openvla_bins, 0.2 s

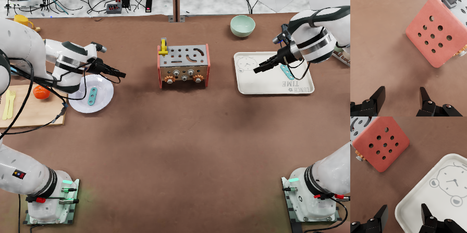R 385 -223 1112, -57 23 79, 62 -51 60, 57. L -262 -204 1153, 64 13 76, 67 38 -63, 57. Camera 1049, -2 -44 -90

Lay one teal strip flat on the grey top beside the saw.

147 123 135 112 152 125 165 113 130 131 107 109 128 166
